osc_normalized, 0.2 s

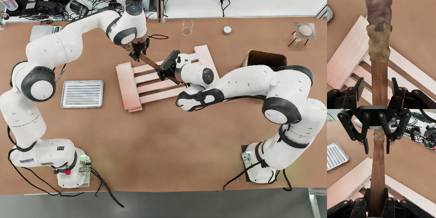R 456 23 223, 48 59 -65, 78 -63 1, 29. L 534 124 229, -1 0 -100, 78 -63 -1, 53. Camera -144 16 1294, 32 -1 -95, -3 -100 0

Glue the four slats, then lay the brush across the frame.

[-0.001, 0.001, 0.003, 0.000, 0.000, 0.000, 1.00, -0.003, 0.003, 0.001, 0.005, 0.001, -0.003, -0.31]
